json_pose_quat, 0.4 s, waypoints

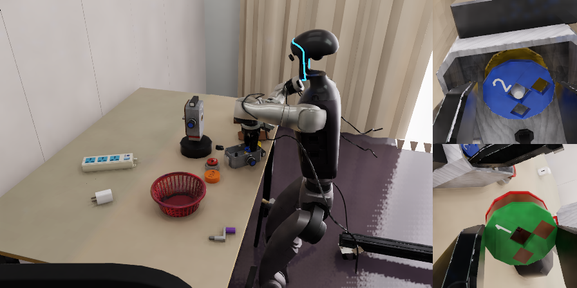R 240 -128 95, 26 93 -27, 51 11 85, 39. L 220 -7 47, -1 1 -100, -64 77 1, 46. Camera -97 1120 756, 32 -80 -51, -93 -37 0
{"right": {"position": [0.240, -0.128, 0.095], "rotation": [0.061, -0.295, -0.741, -0.600], "gripper": 0.039}, "left": {"position": [0.220, -0.007, 0.047], "rotation": [0.002, 0.342, -0.940, -0.005], "gripper": 0.046}}

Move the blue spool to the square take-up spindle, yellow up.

{"right": {"position": [0.241, -0.128, 0.095], "rotation": [0.061, -0.291, -0.742, -0.601], "gripper": 0.000}, "left": {"position": [0.220, -0.006, 0.046], "rotation": [0.000, 0.342, -0.940, -0.006], "gripper": 0.001}}
